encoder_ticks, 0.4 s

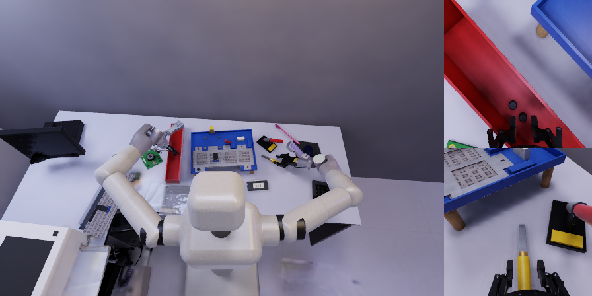R joints 68 62 -114 -60 71 -22 47, 468 -340 40, 42 70 -58, 86 -51 0, 35. L joints -91 44 118 -68 -78 44 -23, 544 266 49, 24 -20 -95, -65 -76 0, 22. Camera -182 1 1288, 51 -1 -86, -3 -100 0
2826,2748,753,1362,2858,1794,2579,35,1010,2548,3393,1271,1158,2552,1787,22

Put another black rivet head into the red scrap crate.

2826,2748,753,1362,2858,1794,2579,36,989,2554,3393,1259,1159,2568,1780,22
